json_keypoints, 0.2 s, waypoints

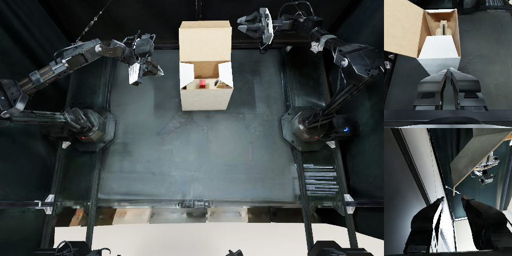R 321 -155 289, -2 100 -1, -98 -2 18, 28. L 125 140 280, 2 -74 -67, -100 0 -2, 0. Camera -315 26 1022, 30 0 -95, 0 -100 0
{"right": {"points": [323.8, -274.8, 289.5, 344.7, -154.4, 284.4, 297.7, -155.4, 292.8]}, "left": {"points": [123.4, 229.2, 360.9, 115.3, 140.4, 280.0, 135.3, 140.4, 280.4]}}

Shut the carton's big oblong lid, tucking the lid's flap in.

{"right": {"points": [324.2, -265.9, 291.8, 345.4, -145.5, 287.8, 298.2, -146.4, 296.3]}, "left": {"points": [123.6, 229.1, 361.0, 115.3, 140.4, 280.0, 135.3, 140.4, 280.4]}}
